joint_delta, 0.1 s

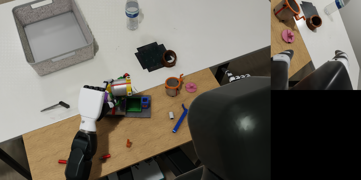R joints 2 -21 -20 -33 -59 4 32, 401 -344 142, 86 24 -45, 51 -38 77, 74, tips -18 24 217, -11 112 212, -21 60 145, -42 70 137, -64 81 133. L joints -27 28 -24 -11 39 -4 10, 467 69 239, 32 -93 -18, 61 6 79, 57, tips 22 77 187, 16 152 183, 26 99 132, 45 106 120, 66 117 112. Camera -4 184 1107, 44 -18 -88, -38 -93 0

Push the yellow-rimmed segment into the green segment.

R476523513471537524535507t500501500i500499500 L499500500505501494506454i500500500
